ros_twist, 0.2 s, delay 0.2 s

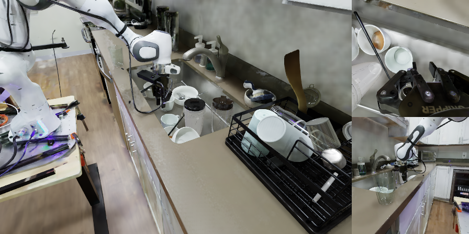R 564 -186 -62, -13 -13 -98, -31 95 -9, 37. Camera 298 -952 499, 33 71 -62, 91 -42 0

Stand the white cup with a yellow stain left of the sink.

twist: {linear: {x: 0.017, y: -0.013, z: -0.019}, angular: {x: -0.05, y: 0.10, z: 0.02}}
gripper: {position: 0.037}
